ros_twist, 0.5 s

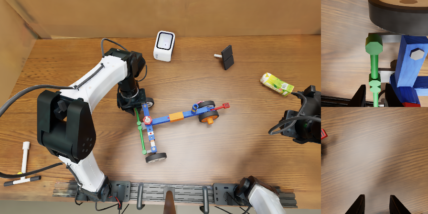R 200 -339 229, 33 -8 -94, -25 -97 -1, 26. L 286 139 108, -28 -4 -96, 21 -98 -2, 17. Camera 42 6 748, 38 5 -92, 2 -100 -5

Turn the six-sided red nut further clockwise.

right_twist: {linear: {x: 0.000, y: 0.000, z: 0.000}, angular: {x: 0.00, y: 0.00, z: 0.00}}
right_gripper: {position: 0.027}
left_twist: {linear: {x: -0.001, y: 0.000, z: 0.000}, angular: {x: 0.00, y: 0.00, z: 0.00}}
left_gripper: {position: 0.017}
